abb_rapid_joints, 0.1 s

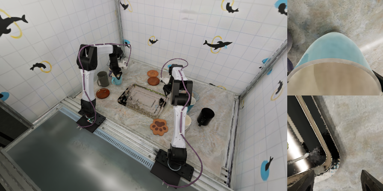R joints 25 142 127 -71 -6 -43, 447 -80 45, 4 12 -99, 93 -38 -1, 57. L joints 8 115 92 -68 0 40, 371 364 88, -1 0 -100, -50 -86 1, 82. Camera -249 -264 783, 58 34 -74, 51 -86 0
T_ROB_R: MoveAbsJ [25.2,141.8,126.8,-70.6,-5.7,-43.1], vmax, fine, tool0;
T_ROB_R: g_MoveTo 56.9;
T_ROB_L: MoveAbsJ [7.7,114.7,92.2,-68.3,-0.3,39.8], vmax, fine, tool0;
T_ROB_L: g_MoveTo 81.8;

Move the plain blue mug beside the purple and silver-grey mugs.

T_ROB_R: g_MoveTo 56.0;
T_ROB_L: MoveAbsJ [7.7,114.6,92.4,-68.5,-0.3,39.8], vmax, fine, tool0;
T_ROB_L: g_MoveTo 95.7;
